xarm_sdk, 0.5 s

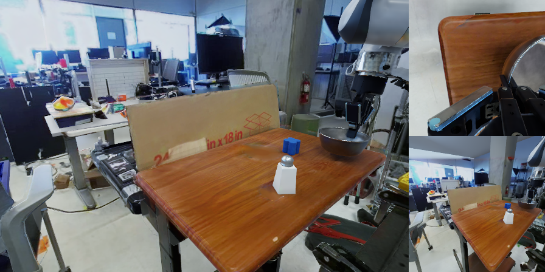R 490 -262 56, 0 24 -97, 1 97 24, 4. Camera 260 419 263, 76 -55 -34, -59 -81 -1
arm.set_servo_cartesian([490.3, -262.3, 55.8, 166.0, -0.2, 179.2])
arm.set_gripper_position(41)

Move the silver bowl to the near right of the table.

arm.set_servo_cartesian([491.6, -266.4, 47.5, 166.1, -0.1, 179.0])
arm.set_gripper_position(0)
